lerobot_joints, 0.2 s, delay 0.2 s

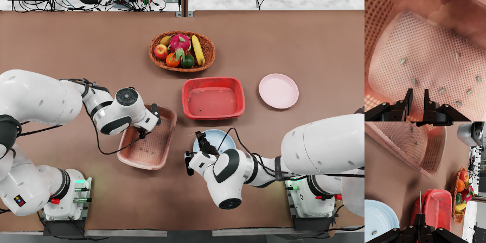R joints 73 8 13 -142 -86 127 53, 190 -46 138, 79 22 -58, 55 15 82, 4. L joints -48 7 -4 -155 4 161 19, 244 208 37, -1 1 -100, -98 -22 1, 22. Camera -89 23 1049, 35 0 -94, -1 -100 0
{"right_j1.pos": 72.5, "right_j2.pos": 8.0, "right_j3.pos": 13.4, "right_j4.pos": -142.4, "right_j5.pos": -86.1, "right_j6.pos": 127.5, "right_j7.pos": 52.7, "right_grip.pos": 5, "left_j1.pos": -48.5, "left_j2.pos": 7.1, "left_j3.pos": -4.0, "left_j4.pos": -154.6, "left_j5.pos": 4.0, "left_j6.pos": 160.8, "left_j7.pos": 19.4, "left_grip.pos": 24}

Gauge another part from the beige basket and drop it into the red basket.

{"right_j1.pos": 72.5, "right_j2.pos": 8.4, "right_j3.pos": 13.4, "right_j4.pos": -142.2, "right_j5.pos": -86.1, "right_j6.pos": 127.3, "right_j7.pos": 52.9, "right_grip.pos": 0, "left_j1.pos": -48.3, "left_j2.pos": 8.0, "left_j3.pos": -3.5, "left_j4.pos": -153.6, "left_j5.pos": 5.3, "left_j6.pos": 161.4, "left_j7.pos": 19.0, "left_grip.pos": 23}
